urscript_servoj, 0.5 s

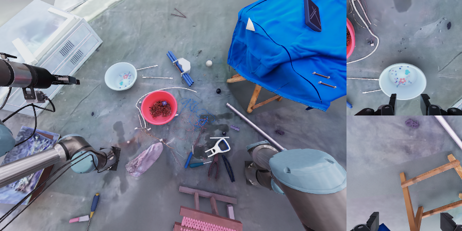R joints 25 -114 103 -91 -63 -64, 380 -741 411, 48 3 -87, -3 100 2, 88. L joints 57 -127 109 -95 -75 -34, 367 516 422, 44 1 -90, -7 100 -2, 38. Camera 106 7 870, 28 6 -96, 8 -100 -4
servoj([0.4326, -1.9818, 1.8019, -1.5931, -1.1027, -1.1130]) # right
rq_move(0) # right
servoj([0.9908, -2.2156, 1.9103, -1.6525, -1.3170, -0.5989]) # left
rq_move(143) # left

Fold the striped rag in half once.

servoj([0.3452, -2.1307, 1.8588, -1.3566, -1.2755, -1.5538]) # left
rq_move(167) # left
